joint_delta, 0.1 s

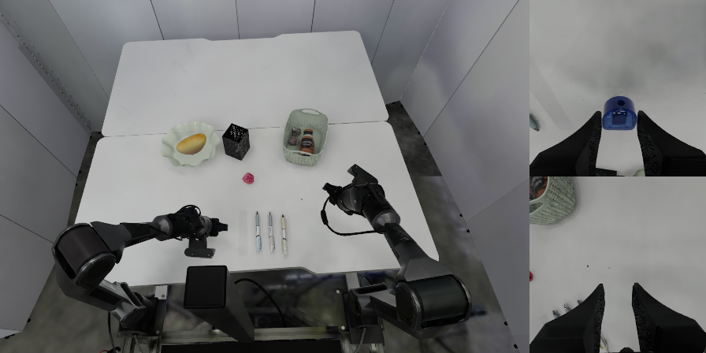R joints 8 73 -42 0 40 43, 275 -269 150, 40 5 -91, -52 -81 -28, 26. L joints -46 92 -40 26 29 119, 236 133 55, 31 -3 -95, 8 100 -1, 35. Camera -124 -49 963, 52 0 -86, -2 -100 -1

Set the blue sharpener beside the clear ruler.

R500500500500500500501 L497500498502501498465
